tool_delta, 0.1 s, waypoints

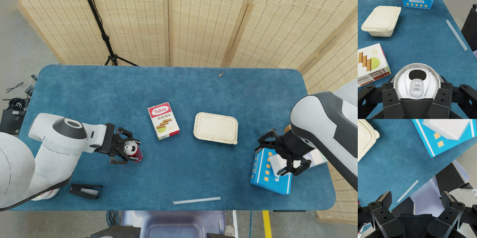R 303 610 120, -32 90 -28, 66 0 -75, 83. L -151 723 183, 74 67 -5, -8 1 -100, 53. Camera 840, 2 92 40, 100 -2 0

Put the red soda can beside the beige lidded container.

R500500500500500500501 L515502486499499499501
